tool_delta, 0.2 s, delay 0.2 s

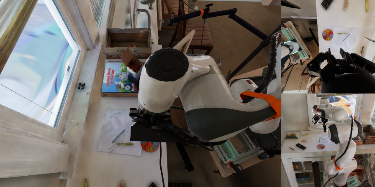R 28 527 147, -5 100 -1, -100 -5 5, 44. Camera 744, 0 89 45, 100 0 0

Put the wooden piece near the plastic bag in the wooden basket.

R633554536503500505499
